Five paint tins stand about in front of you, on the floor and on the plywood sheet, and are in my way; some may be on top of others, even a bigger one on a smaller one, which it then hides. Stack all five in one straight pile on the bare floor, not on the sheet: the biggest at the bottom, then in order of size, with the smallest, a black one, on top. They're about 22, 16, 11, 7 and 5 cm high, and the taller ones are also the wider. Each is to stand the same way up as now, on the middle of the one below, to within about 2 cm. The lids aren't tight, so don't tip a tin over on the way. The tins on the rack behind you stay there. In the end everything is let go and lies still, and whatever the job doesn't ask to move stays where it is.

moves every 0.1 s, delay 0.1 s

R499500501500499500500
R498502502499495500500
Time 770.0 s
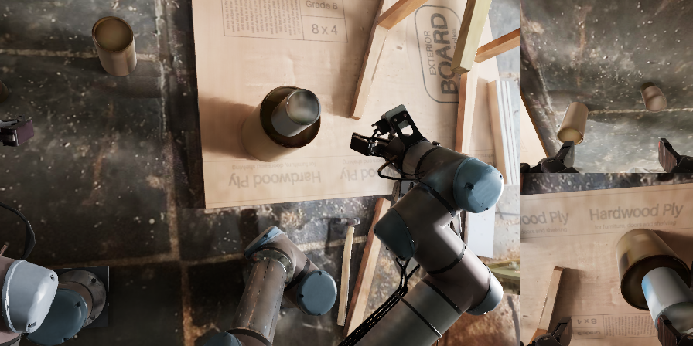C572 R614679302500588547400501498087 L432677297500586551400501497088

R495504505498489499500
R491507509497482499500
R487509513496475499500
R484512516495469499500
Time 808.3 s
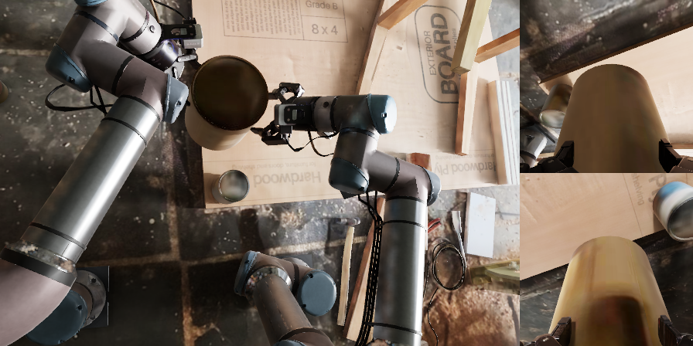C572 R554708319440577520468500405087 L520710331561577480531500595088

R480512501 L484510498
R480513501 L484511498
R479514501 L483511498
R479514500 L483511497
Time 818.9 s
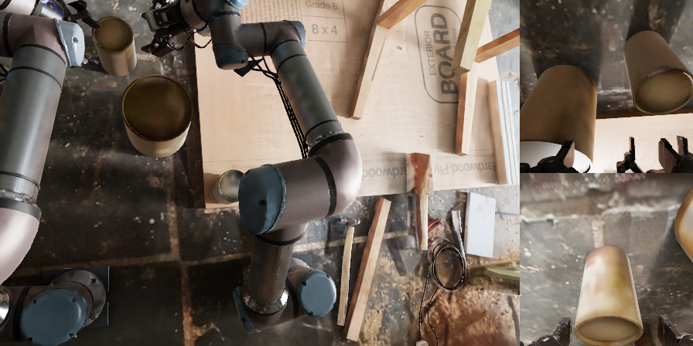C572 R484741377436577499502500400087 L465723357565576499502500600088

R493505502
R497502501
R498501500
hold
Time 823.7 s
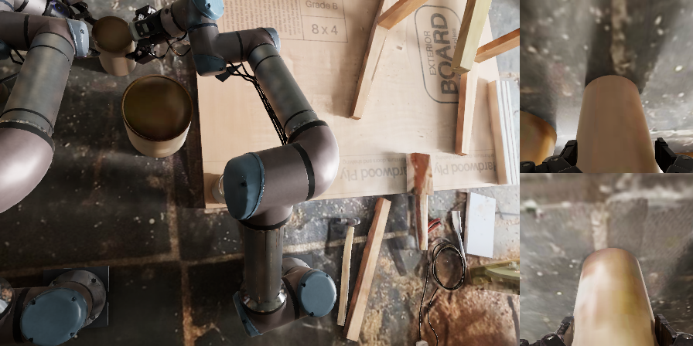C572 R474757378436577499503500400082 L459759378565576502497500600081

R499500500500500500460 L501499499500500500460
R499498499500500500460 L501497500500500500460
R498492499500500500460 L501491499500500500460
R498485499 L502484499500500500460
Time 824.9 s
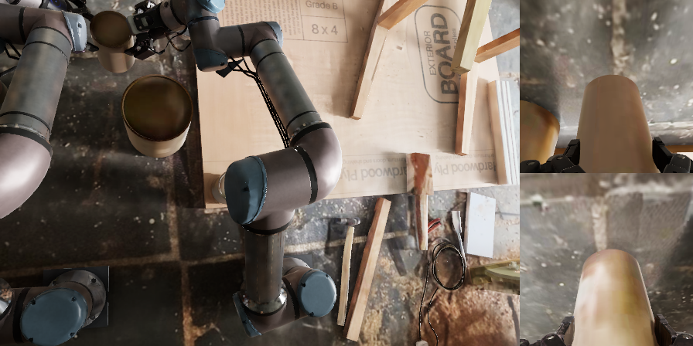C572 R474751378436577498502500400082 L459752378564577502497500600077

R499494500 L503494500
R499494500 L502494500
R499494500 L502494500
R499495500 L502494500
R499489500 L502489501
R499484500 L502484501
R499468500 L503468500
R500453500 L503453500
R501436496 L505436497
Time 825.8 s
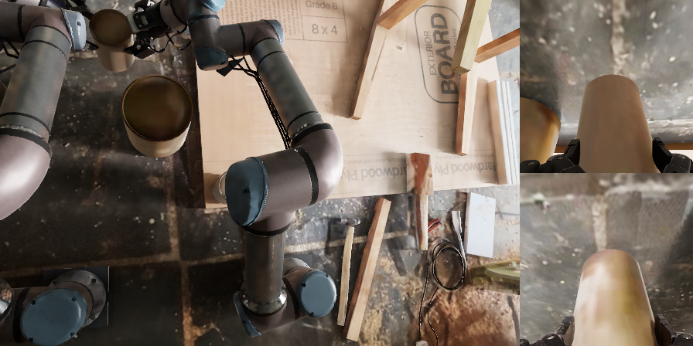C572 R474748378436577498502500400082 L459749378564577502497501600077

R503422493 L507423494
R507414488 L510414489
R506431489 L509431490
R508429485 L511429486
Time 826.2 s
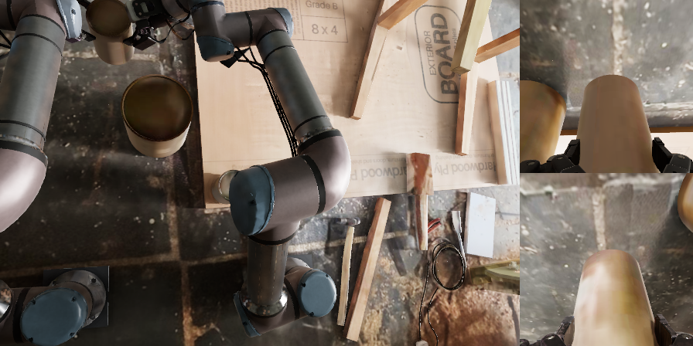C572 R475733377436577498502500400082 L459733377564577502497500600077

R511429479 L515429480
R515424473 L518424474
R520421465 L523421466
R516438471 L520438471
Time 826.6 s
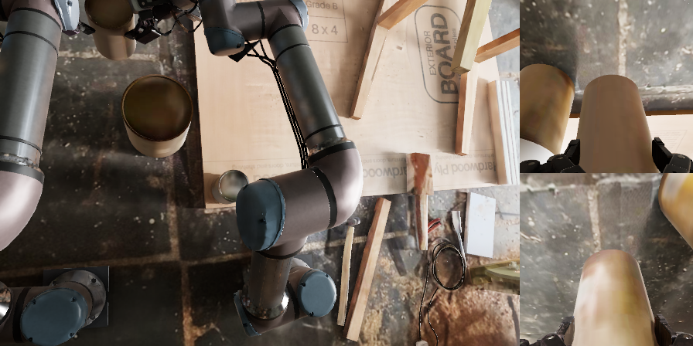C572 R478717373436577498502500400082 L462717373564577502497500600077

R519439466 L522440467
R522442460 L525443461
R527440453 L530441454
R529443449 L532443450
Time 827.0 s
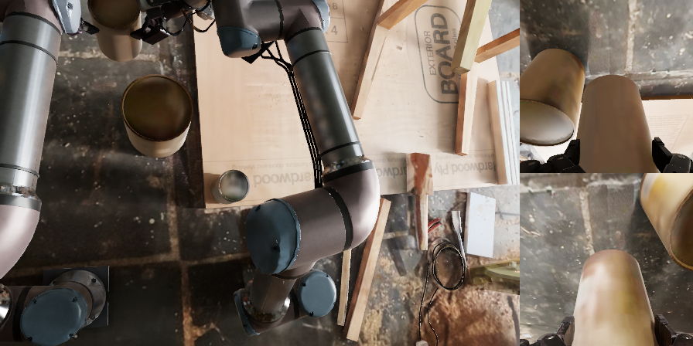C572 R483702365436577499502500400082 L467703365564577502497500600077

R529447448 L532447449
R524458456 L527458457
R519468464 L522468465
R512478475 L515479476
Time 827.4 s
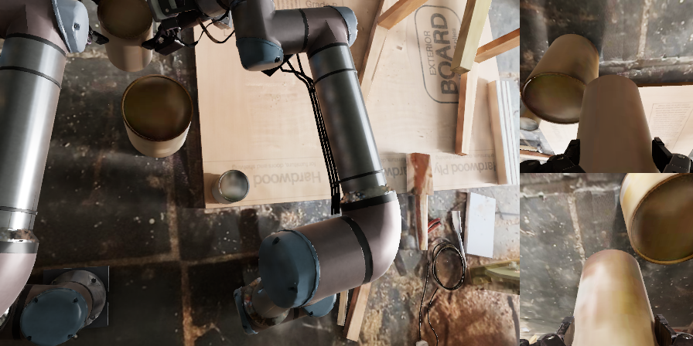C572 R489690354436577499502500400082 L474691354564577502497500600077

R507486484 L510487485
R503491490 L506492491
R501494494 L504494495
R500495496 L503496497
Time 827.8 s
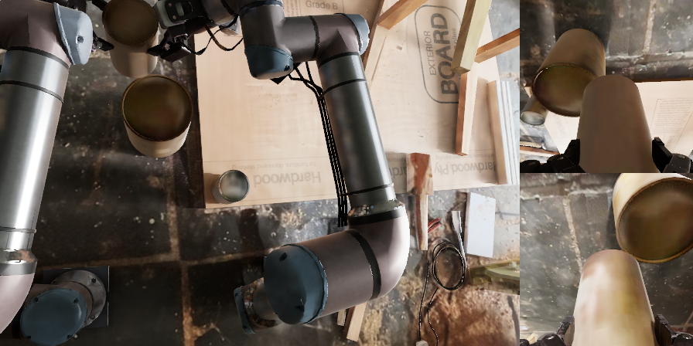C572 R492687349436577499502500400082 L476687349564577502497500600077

R500496497 L503496498
R499496497 L502497498
R499496498 L502497499
R502498493 L505499494
R505500488 L508501489
R508502484 L511503485
R507502485 L510502486
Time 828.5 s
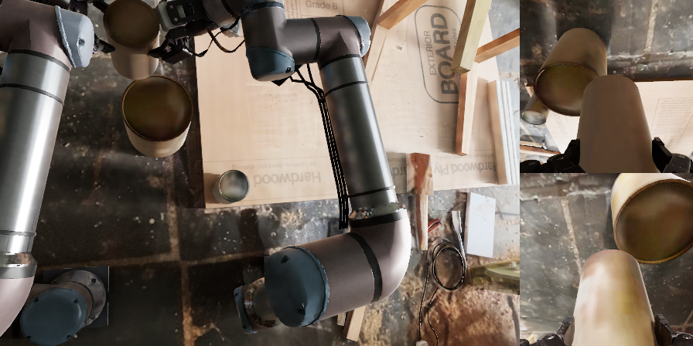C572 R493687348436577499502500400082 L477688348564577502497500600077

R507502484 L511503484
R508503483 L511503483
R509503481 L512504482
R510504480 L513505481
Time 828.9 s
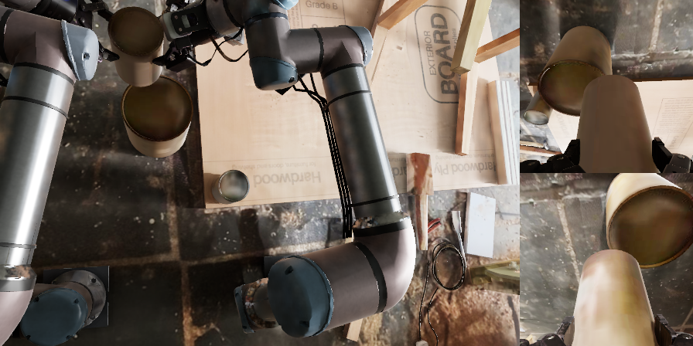C572 R495688345436577499502500400082 L479689344564577502497500600077

R511504479 L514505480
R511505478 L514505479
R509503482 L512504483
R509503481 L512504483
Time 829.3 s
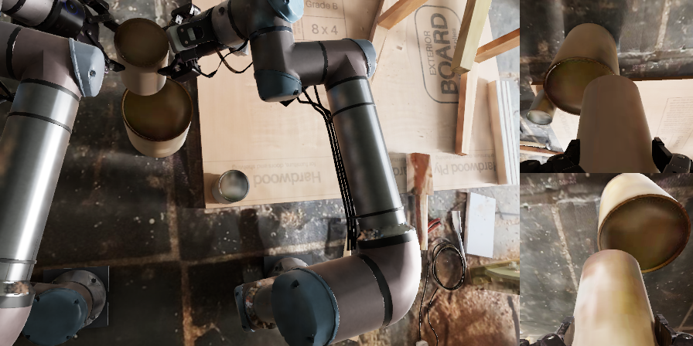C572 R498690340436577499502500400082 L482691340564577502497500600077

R509503481 L512504483
R509504480 L512505481
R510504479 L513505480
R510505479 L513506480
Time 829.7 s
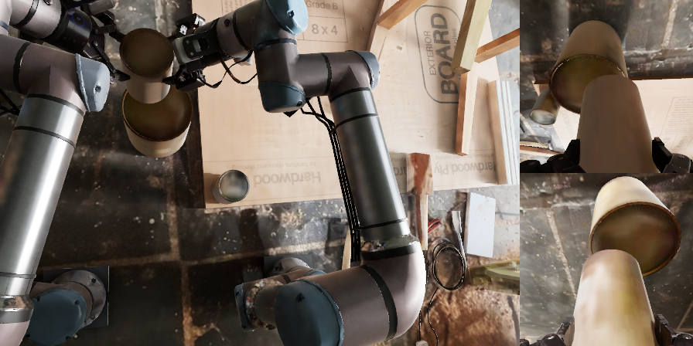C572 R500692336436577499502500400082 L484693336564577502497500600077

R510505479 L513506480
R508503482 L511504483
R508503483 L511504484
R507502484 L510503485
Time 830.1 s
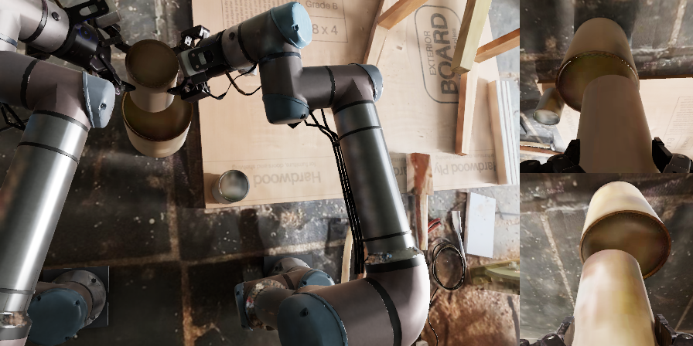C572 R503694332436577499502500400082 L487695331564577502497500600077

R505501487 L508502488
R505501488 L508502489
R505502488 L508503489
R504502489 L507503490
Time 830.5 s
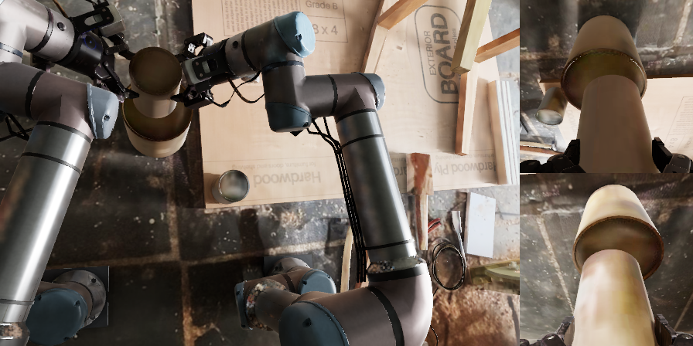C572 R504695329436577499502500400082 L489696328564577502497500600077

R504503490 L507504491
R503503491 L506504492
R502503492 L505505493
R502503493 L505504494
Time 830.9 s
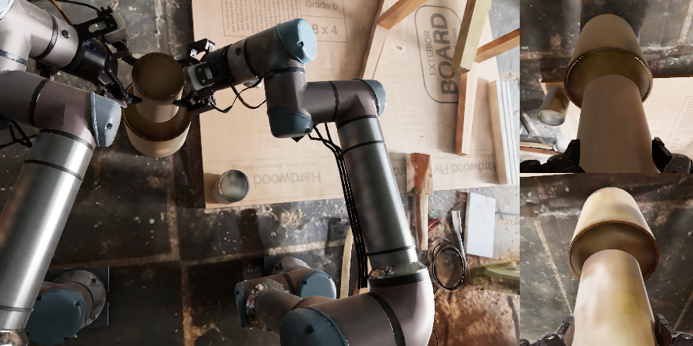C572 R506697326436577499502500400082 L490697326564577502497500600077

R501503494 L504505495
R500503495 L503504496
R500503496 L503504497
R499503496 L502504498
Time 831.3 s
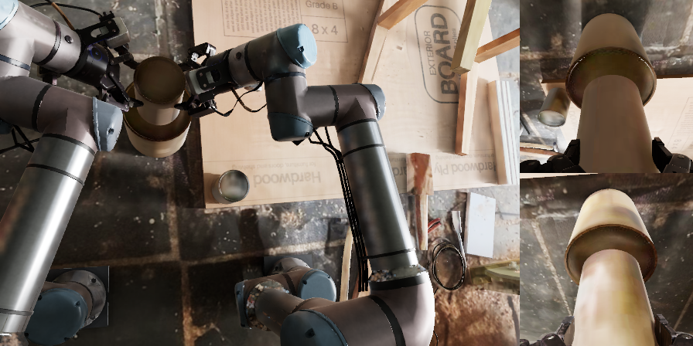C572 R506698325436577499502500400082 L491699325564577502497500600077

R499503497 L502504498
R499502497 L502503498
R499501497 L502502499
R499501498 L502502499
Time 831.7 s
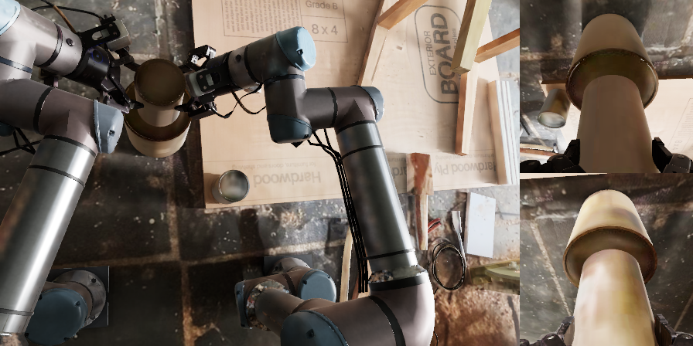C572 R507700325436577499502500400082 L491700325564577502497500600077

R499500498 L502502499
R499501498 L502502499
R499501498 L502502499
R498501498 L501502500
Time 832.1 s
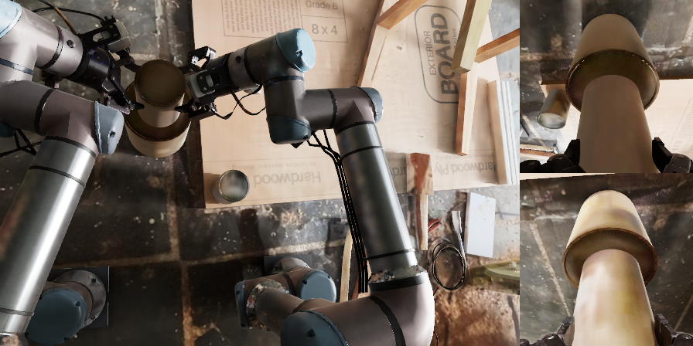C572 R507701325436577499502500400082 L491701325564577502497500600077

R498501498 L501502500
R498501498 L501502500
R498501498 L501502500
R499502498 L501503500
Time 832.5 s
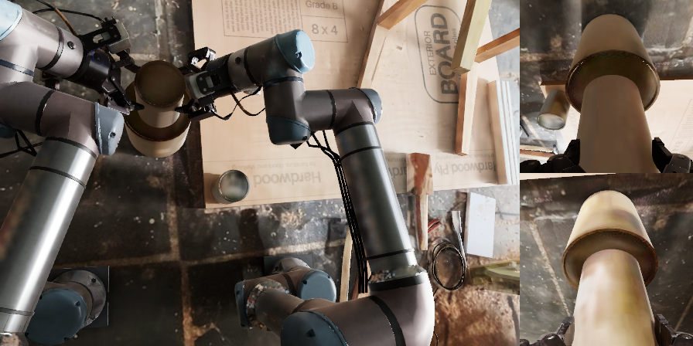C572 R507701325436577499502500400082 L491702324564577502497500600077

R499501498 L501502500
R499500498 L501501500
R499499499
R498499499
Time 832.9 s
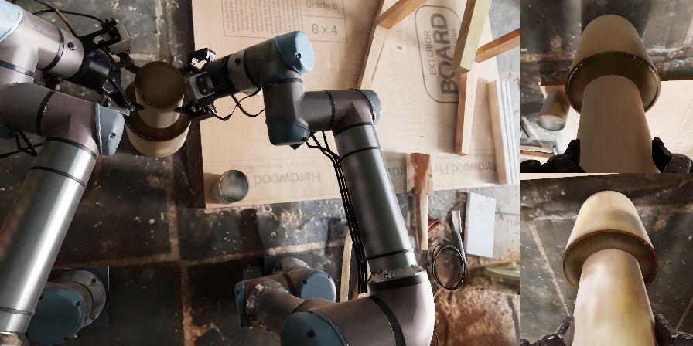C572 R507702325436577499502500400082 L491703324564577502497500600077

R498498499
R498498499
R498498499
R498498499
R498498499
R498499499500499501514 L501500500500500499514
R498500498500499501505 L501501500500500499511
R500500499500499501505 L500501500500500499511
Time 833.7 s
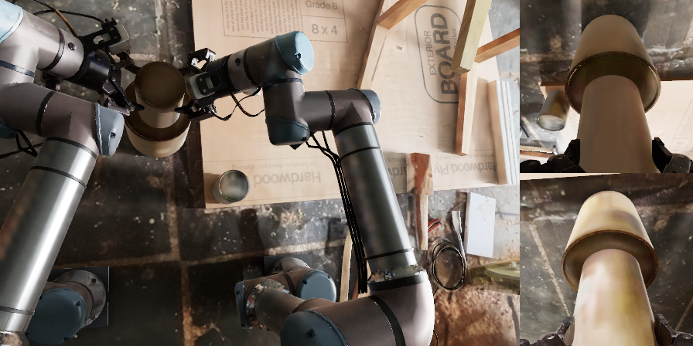C572 R507702325436577499502500400082 L491703324564577502497500600077

R501500498500499501505 L499500500500500499511
R508495499500500501505 L492495499500501499511
R516491499 L485492499
R530477498 L477478492
